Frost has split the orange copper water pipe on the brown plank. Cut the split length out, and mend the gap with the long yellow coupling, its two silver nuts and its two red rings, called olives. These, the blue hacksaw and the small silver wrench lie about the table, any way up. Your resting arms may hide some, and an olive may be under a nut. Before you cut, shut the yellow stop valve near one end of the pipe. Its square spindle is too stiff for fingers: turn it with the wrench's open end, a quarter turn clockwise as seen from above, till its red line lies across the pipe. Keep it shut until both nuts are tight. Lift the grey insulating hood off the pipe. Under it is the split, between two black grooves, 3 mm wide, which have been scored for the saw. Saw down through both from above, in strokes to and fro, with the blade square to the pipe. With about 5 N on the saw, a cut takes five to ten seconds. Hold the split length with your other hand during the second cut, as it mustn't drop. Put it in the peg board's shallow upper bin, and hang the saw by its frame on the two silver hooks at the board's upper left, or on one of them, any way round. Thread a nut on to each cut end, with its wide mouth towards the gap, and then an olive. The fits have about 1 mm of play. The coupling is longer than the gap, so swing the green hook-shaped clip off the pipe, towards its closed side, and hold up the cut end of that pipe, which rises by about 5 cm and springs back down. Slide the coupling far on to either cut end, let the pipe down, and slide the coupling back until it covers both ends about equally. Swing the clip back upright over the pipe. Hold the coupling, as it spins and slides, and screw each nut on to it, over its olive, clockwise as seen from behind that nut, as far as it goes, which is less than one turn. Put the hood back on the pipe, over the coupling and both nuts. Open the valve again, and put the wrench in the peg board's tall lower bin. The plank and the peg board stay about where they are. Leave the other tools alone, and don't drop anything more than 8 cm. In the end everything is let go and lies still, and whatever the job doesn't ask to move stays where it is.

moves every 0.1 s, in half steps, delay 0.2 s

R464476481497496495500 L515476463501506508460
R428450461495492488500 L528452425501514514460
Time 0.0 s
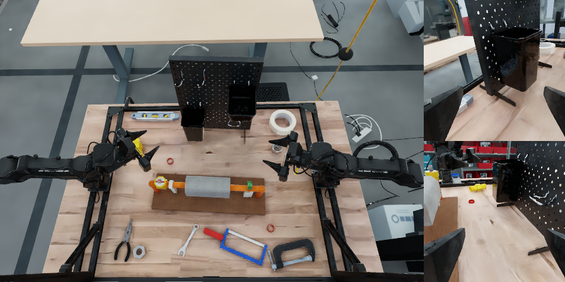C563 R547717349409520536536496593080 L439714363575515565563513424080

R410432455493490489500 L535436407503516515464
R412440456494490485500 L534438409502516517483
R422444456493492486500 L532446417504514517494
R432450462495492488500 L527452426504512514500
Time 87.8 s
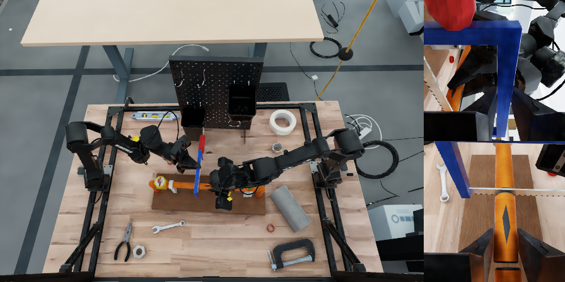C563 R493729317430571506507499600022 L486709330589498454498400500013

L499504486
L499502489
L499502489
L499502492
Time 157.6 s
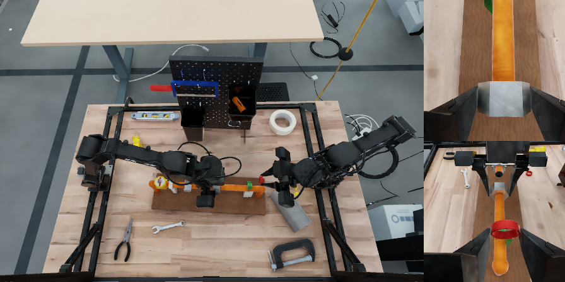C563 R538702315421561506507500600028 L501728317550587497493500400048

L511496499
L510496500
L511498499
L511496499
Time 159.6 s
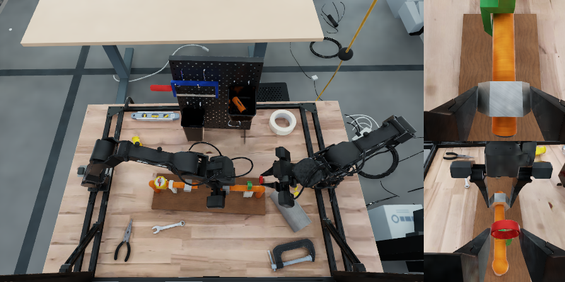C563 R538702315421561506507500600028 L510728317550587497493500400048

L511494499
L506496499500500497514
L504496501500500497509
L502498501500500500506
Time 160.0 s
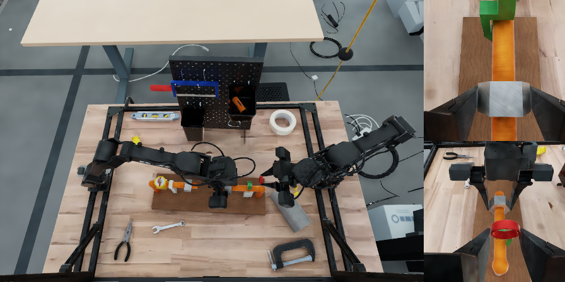C563 R538702315421561506507500600028 L512728316550587497493500400048

hold
hold
hold
hold
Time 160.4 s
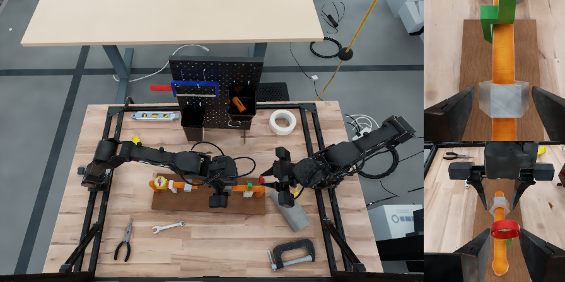C563 R538702315421561506507500600028 L512728317550586497493500400056

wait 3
R489504501 L498490499
R476506501 L496476499
R470508501 L494470498
R470510501 L494468501
R470510501 L496468502
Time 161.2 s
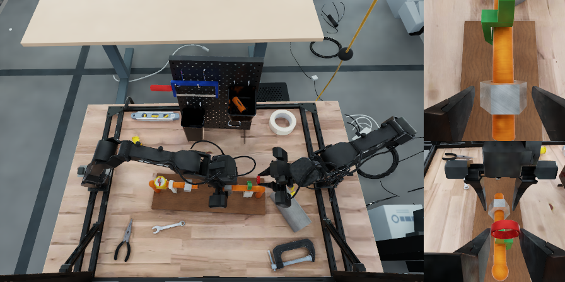C563 R535703315421561506507500600028 L512725317550587497493500400056

R470508501500500503490 L494470501
R474508500 L494474501
R473508501 L488480505
R473508501 L481484510
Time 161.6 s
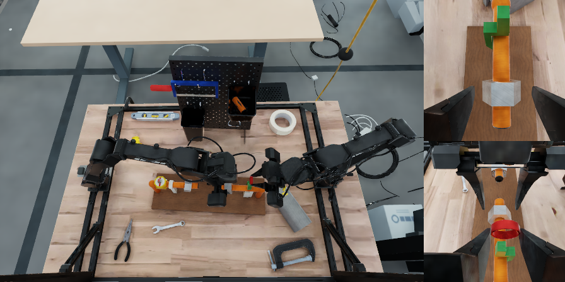C563 R529705315421561506507500600028 L511719316550586497493500400056

R472510503 L477486515
R470508501 L476486517
R472508500 L477486515
R472508500 L479486513
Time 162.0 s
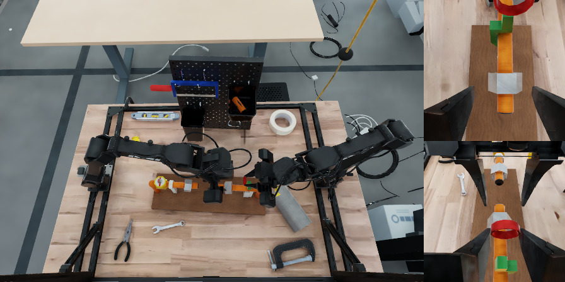C563 R524707316421561506507500600028 L507716319550586497494500400056

R473506501 L480490512
R472506500 L479494513500500500490
R470508501 L476500517500500500490
R470508501500502503490 L473504517500500500493
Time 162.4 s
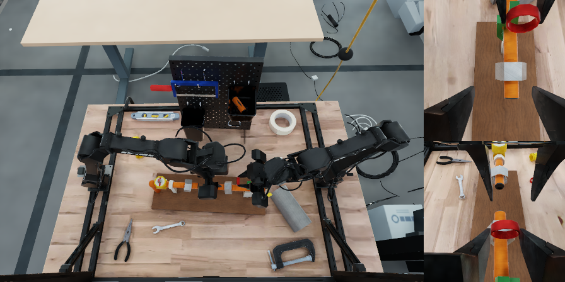C563 R518708316421561506507500600028 L503713321550586497494500400055

R472508503 L474502515
R470506501 L474502515
R472508503 L477502515
R473508501 L479508513501500498500
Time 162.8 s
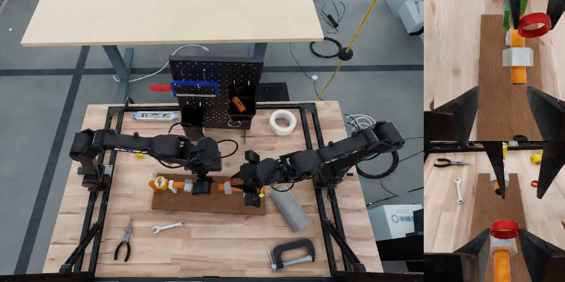C563 R513710316421560507508500600028 L498713325550586497494500400046

R472508500 L479510513498498496500
R472508500 L477512515495496496500
R470508501 L477512515495496496500
R470508501 L477512515497496495500
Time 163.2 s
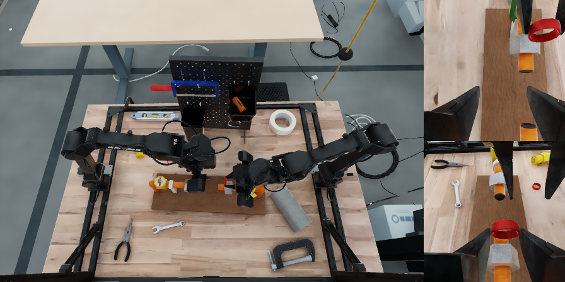C563 R507712317421560507508500600028 L494715327552586496494499400046

R470508501 L477514515497496495500
R473508501 L479512513497496497500
R473508501 L481510513489490488500
R473508501500500503490 L483510512479482478500
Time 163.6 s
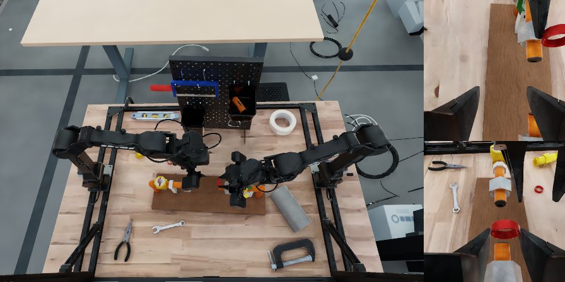C563 R502714317421560507508500600028 L489717330554584496497497400046

R472506500 L483508512475478474500
R470508501 L480510512473480476500
R470506501 L480510512472482477500
R472508500 L480510515469484477500
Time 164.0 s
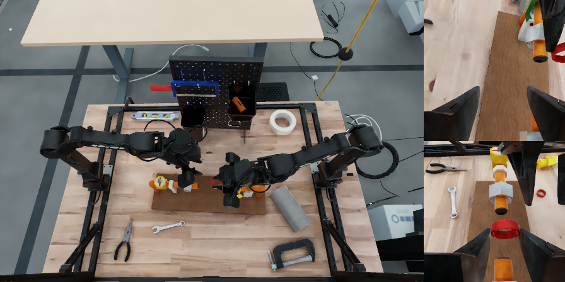C563 R496716317420560507508500600028 L486719333566574493508483402046

R472508500 L479510513468484479500
R472508503 L479512513468484479500
R482510500 L479512513467486483500
R492510501 L477512515466488485500
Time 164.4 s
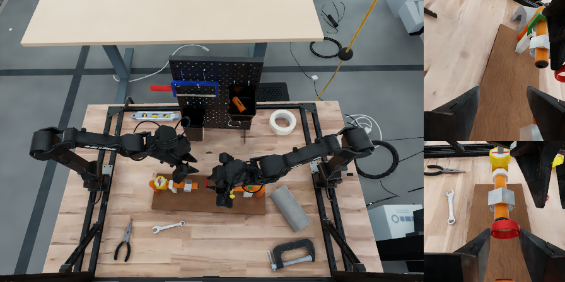C563 R491718318420560507508500600028 L482721335578561488516462409046

R497508500 L485508509478492492500
R500510500 L486506507478492492500
R498512499 L483508512472492493500
R498508499 L486506507478494495500
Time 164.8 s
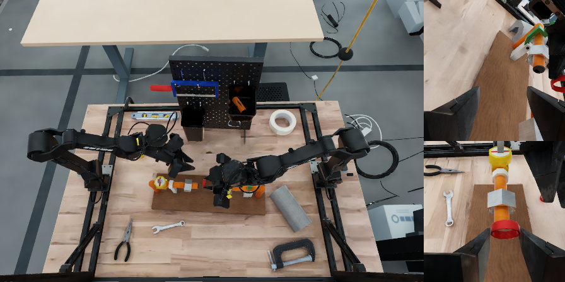C563 R489719318420560507508500600028 L478722338585551484519443420046

R498508499 L486508507477494497500
R498508499 L481510510471494497500
R499510502 L484510510477494499500
R499508502 L486508507476496501500
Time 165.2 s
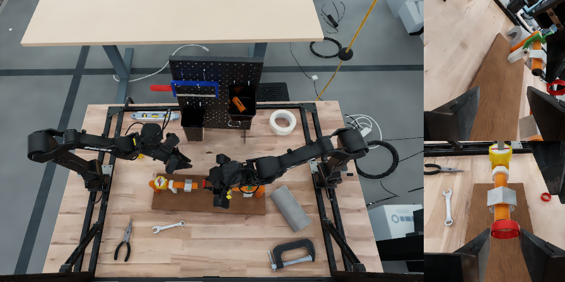C563 R489721318420560507508500600028 L475724339588544480520430432046

R497510500 L484510510470494501500
R500508500 L485508509477494502500
R500508500 L485508506478496505500
R497508500 L481512510470494509500
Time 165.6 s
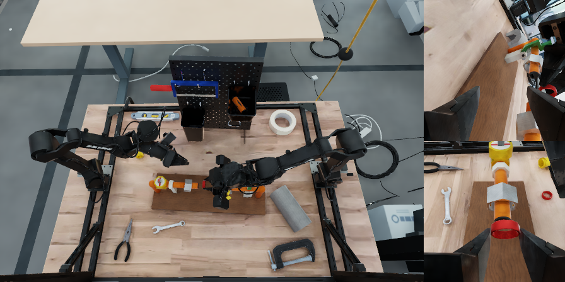C563 R489723318420560507508500600028 L472725341588540476523418448046

R497512500 L477514512460492514500
R498514499 L477514512460492517500
R498512499 L480514512463492519500
R497512500 L480512512465492520500
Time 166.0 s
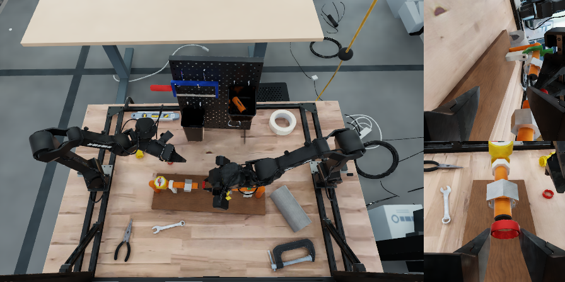C563 R489724318420560507508500600028 L468727343587541472531411468046

R497514500 L481512513467490522500
R497512500 L480512512468490523500
R498510499 L485510509476492519500
R500510500 L489506507480494515500
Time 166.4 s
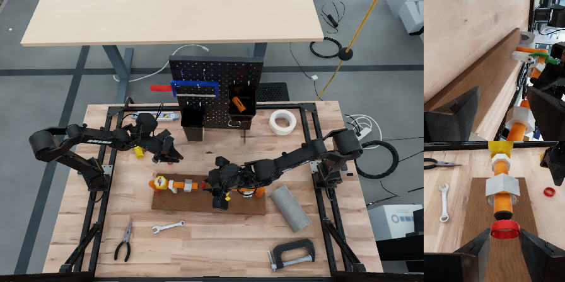C563 R488727318420560507508500600028 L464730346583545468545411492046

R500506500 L486508507478492518500
L484508510472490524500
L484512510471488528500
L484510510471488528500
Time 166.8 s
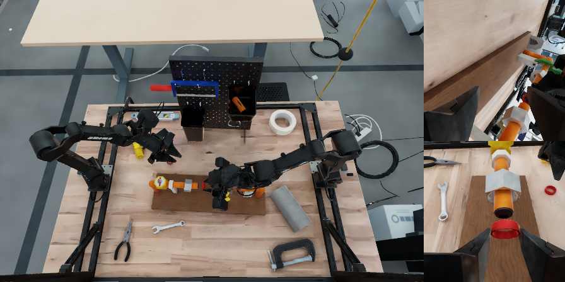C563 R488728318420560507508500600028 L462731348579550465556418509046

L484512510473486530500
L484510510473486530500
L485510509477486528500
L485508509478486526500
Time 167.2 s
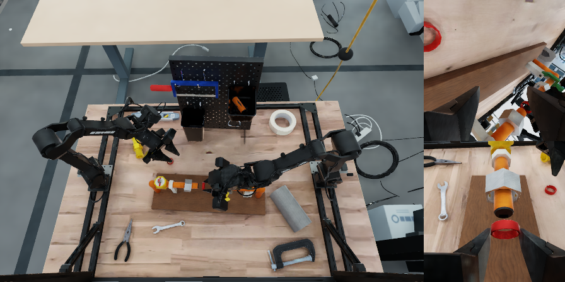C563 R488728318420560507508500600028 L458733349571558461569434529046

L492504504487492515500
L491506505487492515500
L489506507485490519500
L492506506486490517500
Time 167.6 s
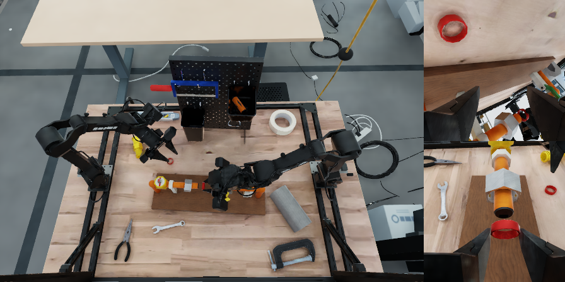C563 R488728318420560507508500600028 L456735351565563458575450542046

L493506505489492517500
L491506505489492517500
L491506505489492517500
L493502505491490514500
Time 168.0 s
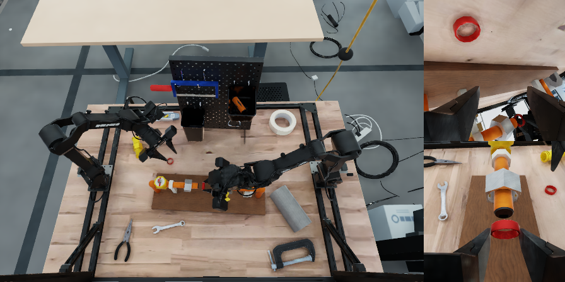C563 R488728318420560507508500600028 L454736352560567456578463551046

L493504505491490514500
L493504505490490515500
L495504503491494511500
L495504503493494512500
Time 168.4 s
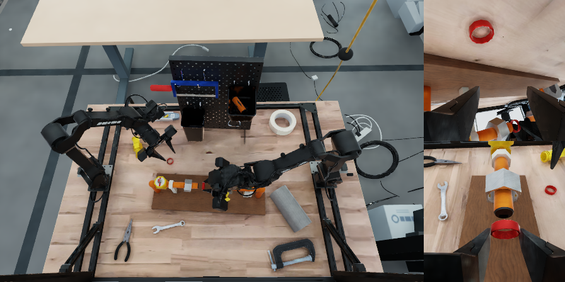C563 R488728318420560507508500600028 L453736353556570455577475558046

L495504503493492512500
L493502505491490514500
L495504503493492512500
L495504503493494512500
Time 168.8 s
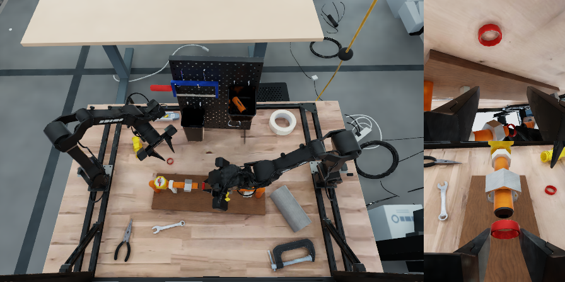C563 R488728318420560507508500600028 L451737353552572454576485563046

L493504505493492512500
L493504505491490514500
L495504503494492511500
L497502503498496506500
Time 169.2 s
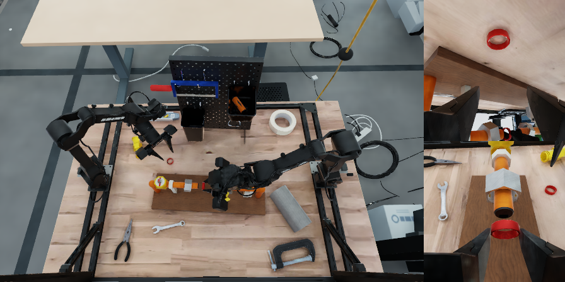C563 R488728318420560507508500600028 L450738354549574453574495568046

hold
hold
hold
hold
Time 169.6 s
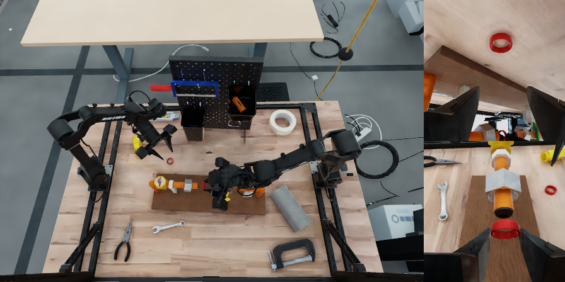C563 R488728318420560507508500600028 L450738354547575453572499570046

R498500499500500503490
R496498499499498507490
R493498499
R490500500
R489500501
R490500502
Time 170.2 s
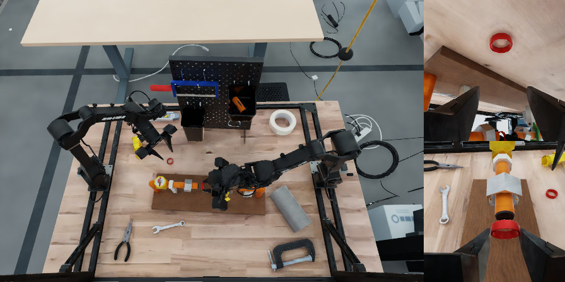C563 R487728318418557506507500600028 L450738354547575453572499570046

R490500500
R493500502
R493500502
R490500500
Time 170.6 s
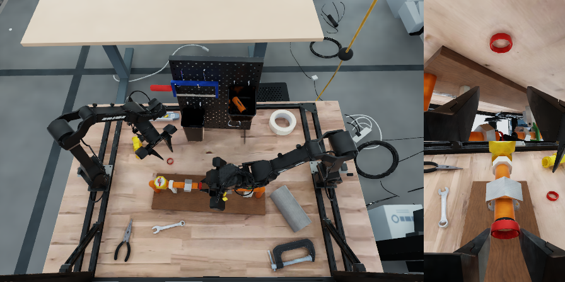C563 R485728318418557506507500600028 L450738354547575453572499570046

R489498501
R490498500
R489496501
R492498501
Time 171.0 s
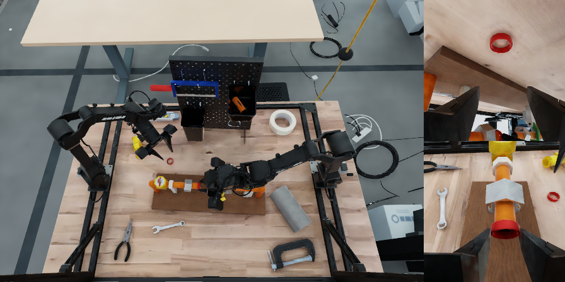C563 R483728318419558506508500600028 L450738354547575453572499570046

R492500501
R490496500
R489498501
R490500500
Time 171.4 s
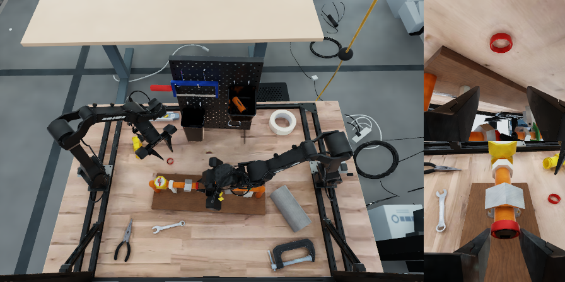C563 R482728318419558506508500600028 L450738354547575453572499570046

R488496498
R492498501
R494498501502500501514
R497498500502500501513
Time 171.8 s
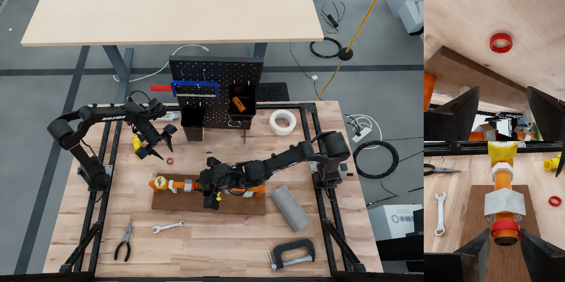C563 R480728318419558506508500600028 L450738354547575453572499570046

R498496499500500500510
hold
hold
hold
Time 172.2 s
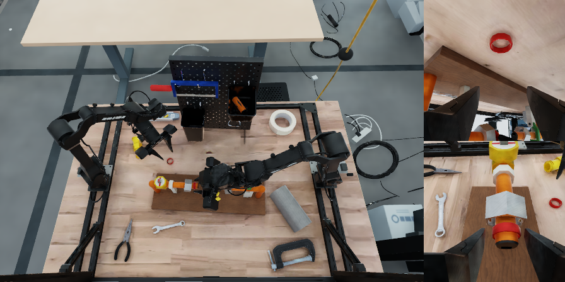C563 R479728318418557506507500600039 L450738354547575453572499570046

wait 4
R501488498 L500510500
R504476498 L500522500
R507472501 L500528500
R506472499 L500530497
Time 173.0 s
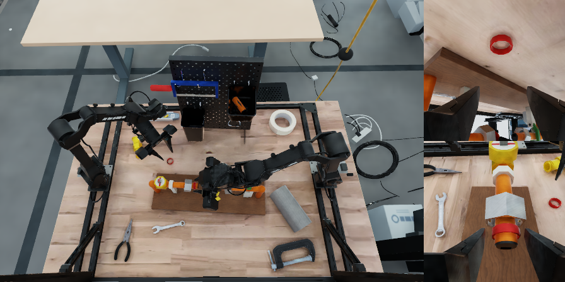C563 R479727318419558506507500600039 L449740354547575453572499570046

R504472501 L500526500
R504472498 L500526500
R506472499 L500526500
R514476499500500497500 L500528500
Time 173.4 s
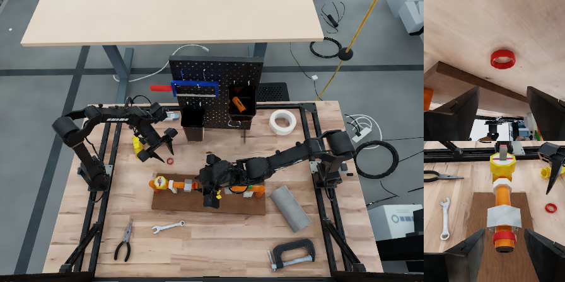C563 R480721318419558506507500600039 L449745354547575453572499570046

R523482498499500492500 L502528501
R526486493500500487500 L502528501
R525486495500500487500 L501526498
R525486495499500489500 L501514498
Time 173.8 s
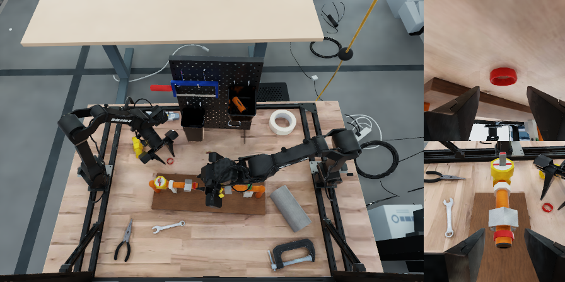C563 R483716318421561506507500600039 L449751354547575453572499570046

R525490495499500489500 L500504500
R522490495499500492500
R517492496501500493500
R514496499499500494461
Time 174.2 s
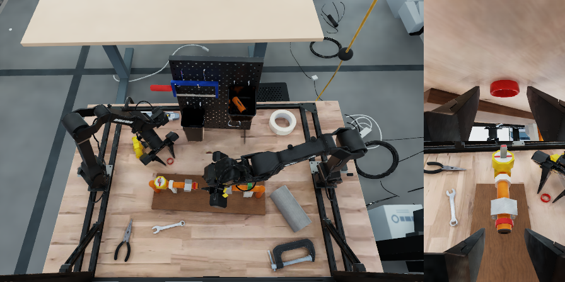C563 R488714317426567506507499600039 L449753354547575453572499570046

R514496496499500494461
R519496495499500492473 L500500500499500502470
R526496493499500489493 L500500500499500502470
R531498494500500487500 L500500500500500500481
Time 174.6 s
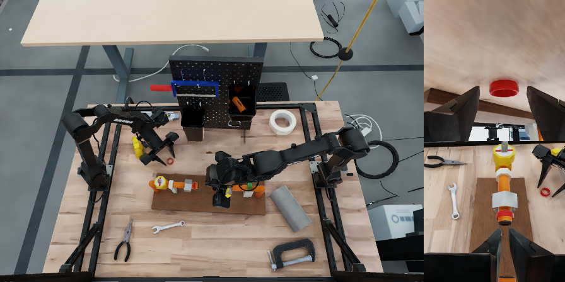C563 R491713316429570506507499600004 L450753354547575453572499570041

R529498496500500487500 L500500500501500498489
R529500496500500487500 L500500500500500500489
R531500494499500489500 L500500500500500500489
R529500493499500489500 L499488502
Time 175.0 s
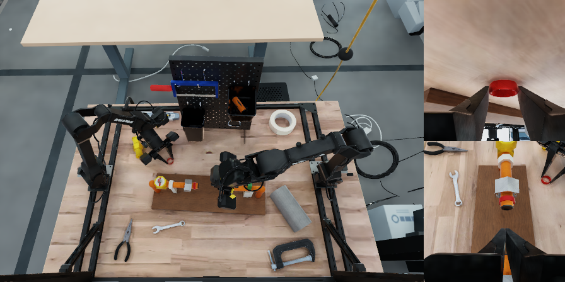C563 R497712315435576505507499600000 L450753354547575453572499570028

R531500494499500489500 L500478500
R531502494497500487500 L502472501
R531500494499500489500 L498472499
R529502496500500487500 L500472500
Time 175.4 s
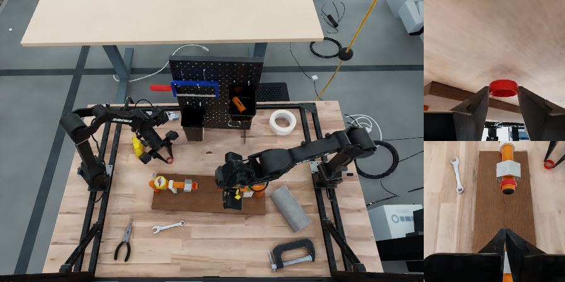C563 R503712313442581505507499600000 L449751354547575452572500570028

R528500494500500487500 L500474500
R528500494499500489500 L500486500
R531502494499500489500 L500494503
R531502494499500489500
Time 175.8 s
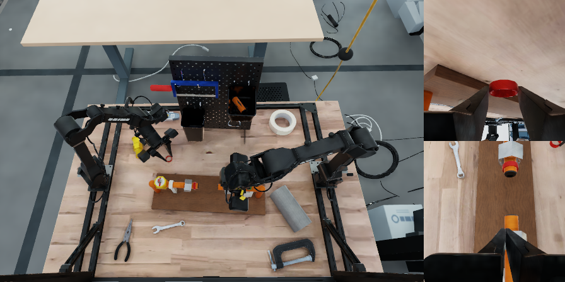C563 R509712312449586504507499600000 L449746354546575452572500570028

R531502494500500487500
R529500493500500487500
R526500493499500489500
R517500496499500494500
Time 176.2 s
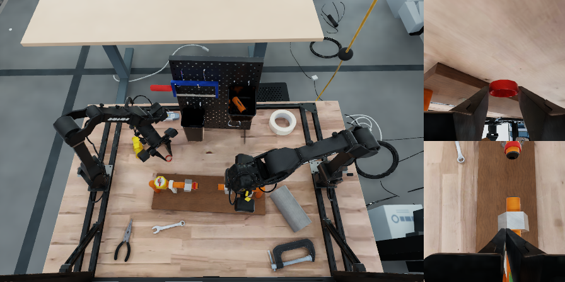C563 R515712311456590504507499600000 L450745354547575452572500570028

R517500496499500494500
R518500497501500493500
R520500498499500492500
R518498497498500493500
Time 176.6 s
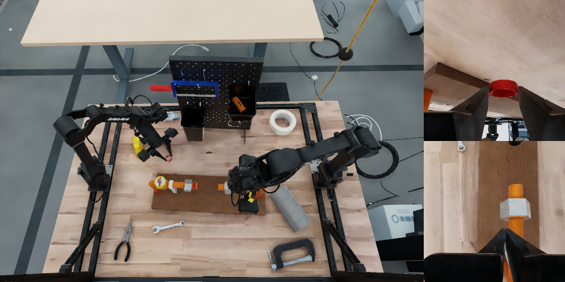C563 R519712310461592504507499600000 L450745354547575453572500570028

R517500498499500494500
R515500497499500494500
R514502496499500494500
R508500496
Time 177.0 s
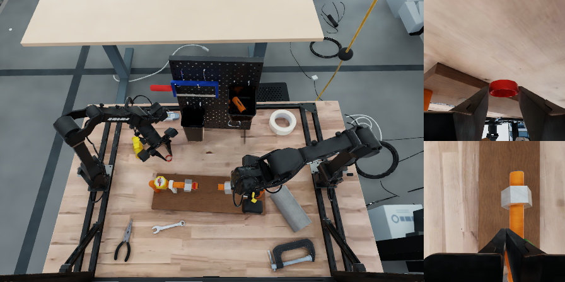C563 R523712309466594503507499600000 L450745354547575453572500570028

R507500498
R508500499500500497500
R511500499501500496500
R511500499
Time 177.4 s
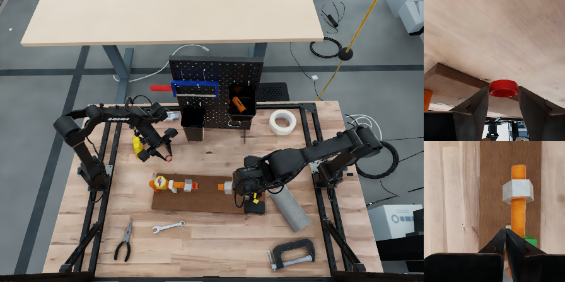C563 R524712309468595503507499600000 L450745354547575453572500570028

R507500498500500497500
R508502499499500494500
R507500498
R507500498
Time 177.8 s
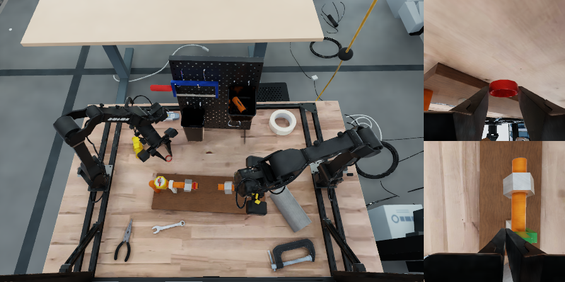C563 R526712309470595503507499600000 L449745354546575452572500570028

R508500499500500497500
R511502499
R510500498501500496500
R508500499
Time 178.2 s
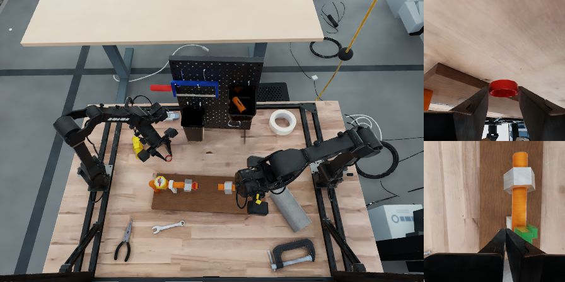C563 R528712308473596503507499600000 L449745354546575452572500570028

R508500499500500497500
R504502501
hold
hold
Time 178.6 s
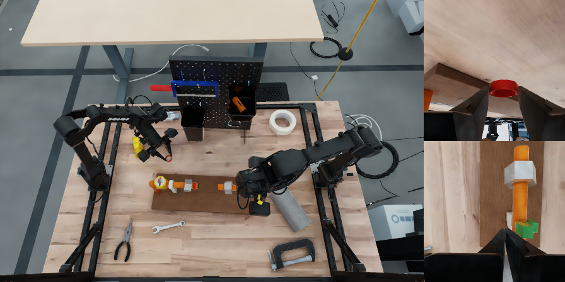C563 R529712308475597503506499600000 L449745354546575452572500570028

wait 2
L508494494509508486490
L515488489516514474490
L517484486520518467490
L517482486520518467490
L517484486520518467490
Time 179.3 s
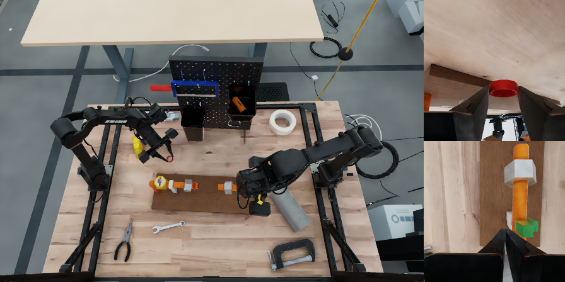C563 R530712308475597503506499600000 L451744353552572455575487565028

L517486483521516468490
L518484484521516468490
L518484484523516469490
L517482486523514469490
